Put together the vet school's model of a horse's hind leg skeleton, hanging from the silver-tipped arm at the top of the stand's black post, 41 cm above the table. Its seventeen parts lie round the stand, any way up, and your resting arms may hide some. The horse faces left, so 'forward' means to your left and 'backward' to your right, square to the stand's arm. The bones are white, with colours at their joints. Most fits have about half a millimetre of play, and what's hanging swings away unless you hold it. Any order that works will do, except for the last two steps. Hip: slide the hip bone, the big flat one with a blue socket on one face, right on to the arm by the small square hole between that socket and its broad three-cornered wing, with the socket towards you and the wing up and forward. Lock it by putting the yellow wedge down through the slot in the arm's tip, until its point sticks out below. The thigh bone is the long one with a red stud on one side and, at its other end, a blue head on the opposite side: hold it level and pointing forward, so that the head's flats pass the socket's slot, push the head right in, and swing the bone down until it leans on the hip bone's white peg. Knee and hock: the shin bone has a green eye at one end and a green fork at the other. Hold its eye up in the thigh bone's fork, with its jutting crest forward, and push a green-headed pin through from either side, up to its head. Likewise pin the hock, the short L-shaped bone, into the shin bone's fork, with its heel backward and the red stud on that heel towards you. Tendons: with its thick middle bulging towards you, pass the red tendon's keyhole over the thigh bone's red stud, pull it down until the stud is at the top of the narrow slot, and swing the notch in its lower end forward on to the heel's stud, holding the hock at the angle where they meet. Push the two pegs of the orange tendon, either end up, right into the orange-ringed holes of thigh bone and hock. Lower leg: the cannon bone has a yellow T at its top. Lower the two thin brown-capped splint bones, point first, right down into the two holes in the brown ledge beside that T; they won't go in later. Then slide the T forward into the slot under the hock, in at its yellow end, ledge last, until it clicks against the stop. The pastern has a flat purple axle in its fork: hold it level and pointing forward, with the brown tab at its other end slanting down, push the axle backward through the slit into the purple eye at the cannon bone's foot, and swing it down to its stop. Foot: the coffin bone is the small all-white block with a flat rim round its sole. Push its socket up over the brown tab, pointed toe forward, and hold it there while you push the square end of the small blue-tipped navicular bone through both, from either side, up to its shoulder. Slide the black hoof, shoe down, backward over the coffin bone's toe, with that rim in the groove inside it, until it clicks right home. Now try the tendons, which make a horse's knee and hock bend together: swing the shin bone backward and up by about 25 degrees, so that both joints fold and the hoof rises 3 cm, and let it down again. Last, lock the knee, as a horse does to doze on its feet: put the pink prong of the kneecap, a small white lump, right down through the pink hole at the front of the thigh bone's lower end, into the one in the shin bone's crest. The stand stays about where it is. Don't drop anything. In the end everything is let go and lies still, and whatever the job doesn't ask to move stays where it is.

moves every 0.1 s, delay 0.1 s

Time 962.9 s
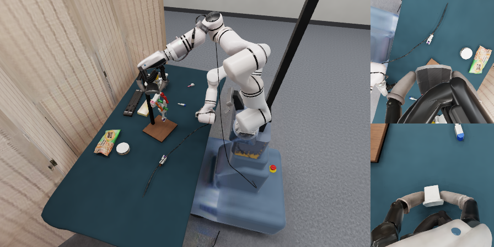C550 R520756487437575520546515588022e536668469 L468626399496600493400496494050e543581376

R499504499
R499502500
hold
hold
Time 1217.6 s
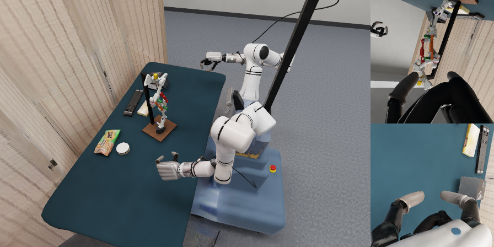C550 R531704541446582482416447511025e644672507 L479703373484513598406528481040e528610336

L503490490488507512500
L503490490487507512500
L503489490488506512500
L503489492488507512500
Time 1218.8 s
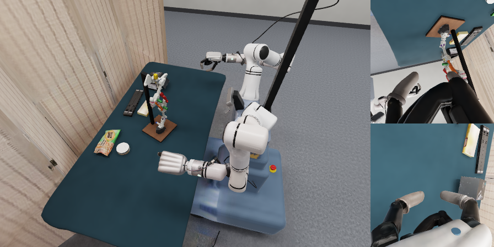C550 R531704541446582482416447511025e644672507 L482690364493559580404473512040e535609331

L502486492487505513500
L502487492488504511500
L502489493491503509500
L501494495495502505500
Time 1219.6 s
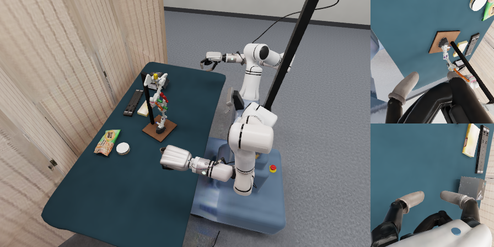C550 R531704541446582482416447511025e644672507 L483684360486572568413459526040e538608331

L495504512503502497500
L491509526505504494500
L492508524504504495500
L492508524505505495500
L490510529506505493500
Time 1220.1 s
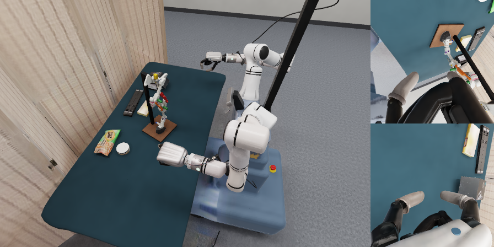C550 R531704541446582482416447511025e644672507 L481686367492570571411463527040e536608332

L488511535507506492500
L492507523505504495500
L492507522504504495500
L490510528506505493500
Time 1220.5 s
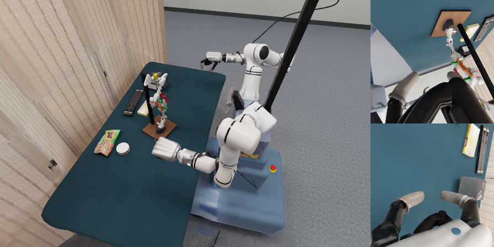C550 R531704541446582482416447511026e644672507 L477690378504563578410469530040e530610334

L488511535507507493500
L493508522504504496500
L493508522504504495500e493507502
L490510528505505493500e490509504
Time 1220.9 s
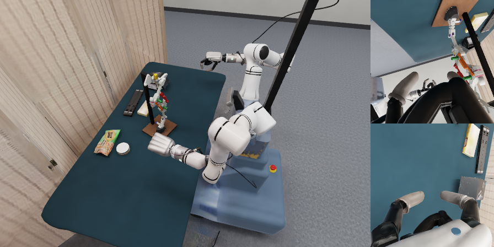C550 R531704541446582482416447511026e644672507 L474694388515556582409474534040e525613337

L488512534506507493500
L493507522504504496500
L493508522504504495500
L490510528506505493500
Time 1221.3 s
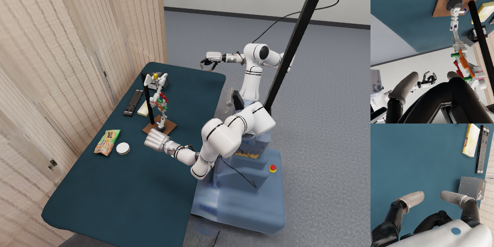C550 R531704541446582482416447511026e644672507 L470697399525548584410480538040e521617339

L488512536507507493500
L493508523504504495500
L494508523503504495500
L491510529506505493500
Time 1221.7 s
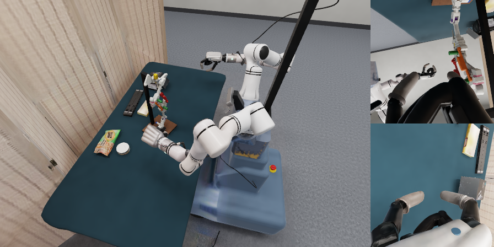C550 R531704541446582482416447511026e644672507 L467701409534539586411485542040e515622343

L489512536507507493500
L494509523504505496500
L494508523503505496500e492516508
L491510529505505493500
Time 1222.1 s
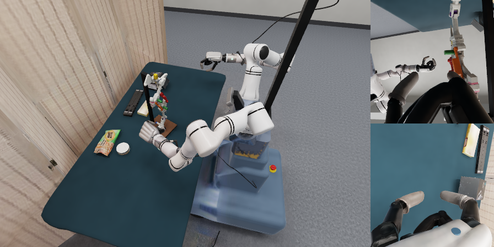C550 R531704541446582482416447511026e644672507 L463705419543529586412489547040e510629348

L490512535507506493500
L495509523504504496500
L495509523504505496500
L490510529506505493500
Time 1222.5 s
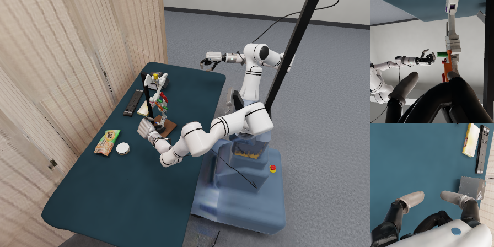C550 R531704541446582482416447511026e644672507 L460708430550518585414493551041e506638353

L490513535506507493500
L496509523503505496500
L496510523503505497500
L492510528506505494500
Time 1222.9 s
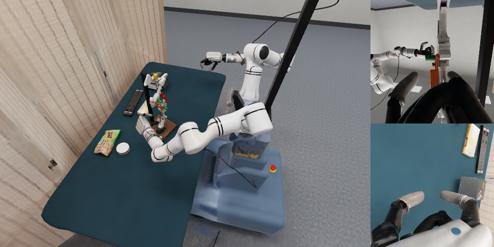C550 R531704541446582482416447511026e644672507 L456711440556506583417497556041e503648362

L496510525504505496500
L509507521501503499500
L513502519
L512498517
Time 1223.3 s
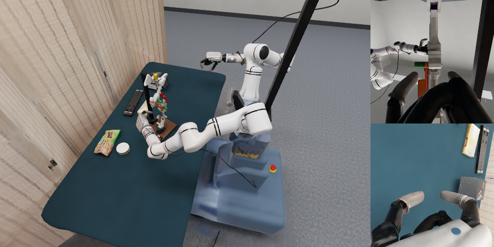C550 R531704541446582482416447511026e644672507 L456715448560501580420498560041e503656369

L508497513
L507498511
L506499511
L505499509
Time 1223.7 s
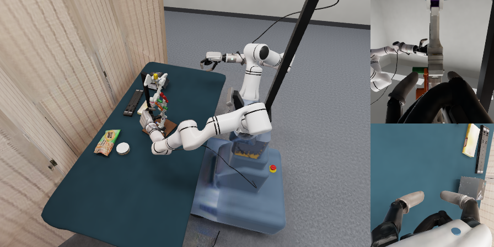C550 R531704541446582482416447511026e644672507 L459714453560500580420498560041e502654370

L504499507
L504499506
L504499506
L504499507
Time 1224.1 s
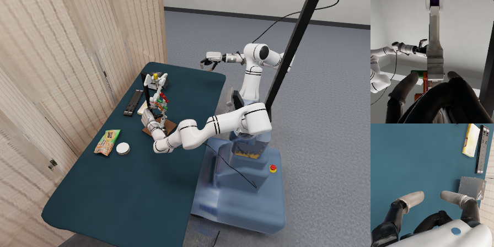C550 R531704541446582482416447511026e644672507 L461714456560500580420498560041e502653370

L503498506
L502498504500500500460
L500499502500500500460
L500500501500500500480
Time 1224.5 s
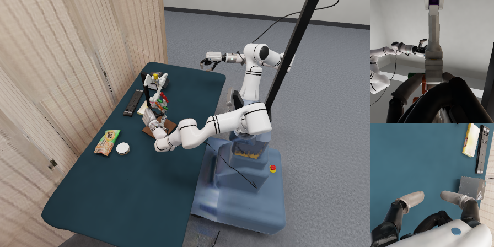C550 R531704541446582482416447511026e644672507 L462714457560500580420498560027e502653370

L500500501500500500479
L500500501500500500479
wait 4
L500500500500500500514
L500500500500500500505
hold
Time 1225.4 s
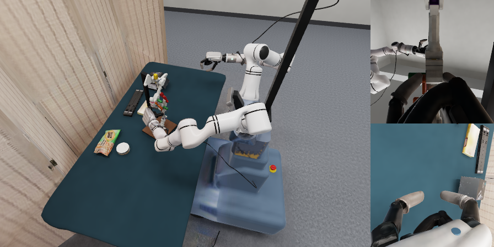C550 R531704541446582482416447511026e644672507 L462714458560500580420498560027e502653371

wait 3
L500500500500500500516
L500500500500500500516
L500499500500500500509
hold
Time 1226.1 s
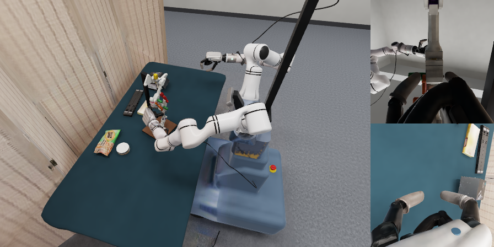C550 R531704541446582482416447511026e644672507 L462714458560500580420498560035e502652371

hold
hold
L496500495
L493500490
L487501482
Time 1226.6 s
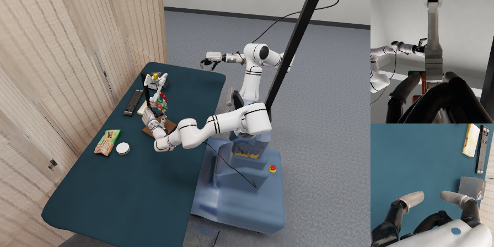C550 R531704541446582482416447511026e644672507 L461714457560500580420498560035e502653370

L485502478
L483503475
L484503477
L491503485
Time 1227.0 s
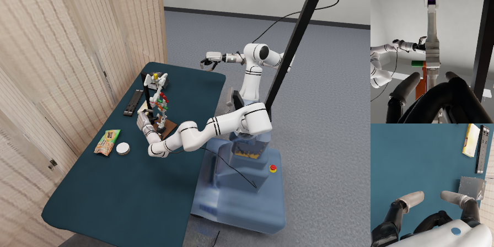C550 R531704541446582482416447511026e644672507 L455713448560499580420498560035e503656370

L493503488
L493502487
L492502486
L495503489
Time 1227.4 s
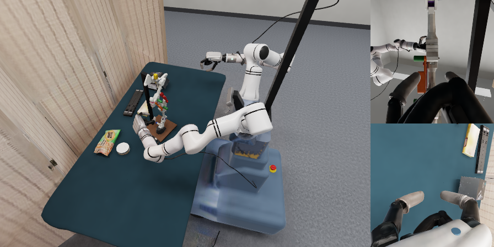C550 R531704541446582482416447511026e644672507 L451713443560500580420498560035e504661370

L496502492
L497503493
L497502494
L498503494
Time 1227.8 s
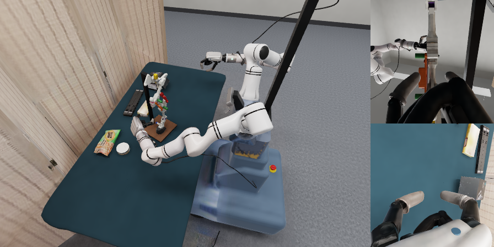C550 R531704541446582482416447511026e644672507 L448713440560500580420498560035e506666370

L498503494
L498503494
L499502496
L500502499
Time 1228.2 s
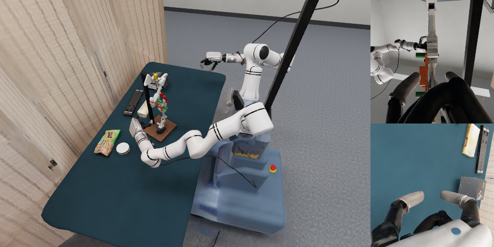C550 R531704541446582482416447511026e644672507 L447713438559500581419498559036e508671371

hold
hold
hold
hold
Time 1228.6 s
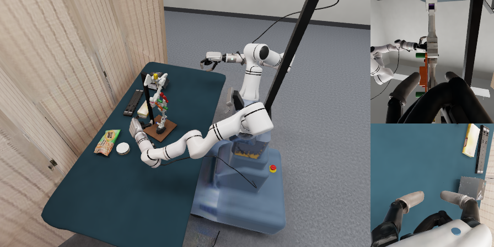C550 R531704541446582482416447511026e644672507 L447714438559501581419498559036e508671371

hold
hold
hold
hold
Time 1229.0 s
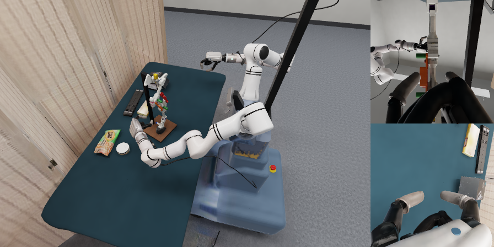C550 R531704541446582482416447511026e644672507 L447714438559501581419498559036e508671371

hold
hold
hold
hold
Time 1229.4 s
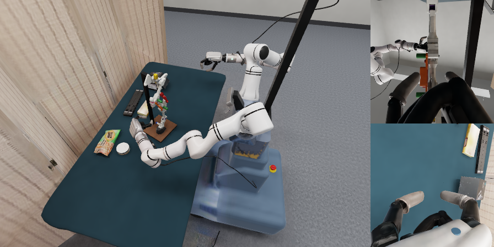C550 R531704541446582482416447511026e644672507 L447714438559501581419498559036e508671371

hold
hold
hold
hold
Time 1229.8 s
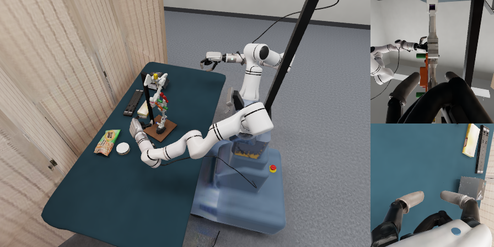C550 R531704541446582482416447511026e644672507 L447714438559501581419498559036e508671371

done
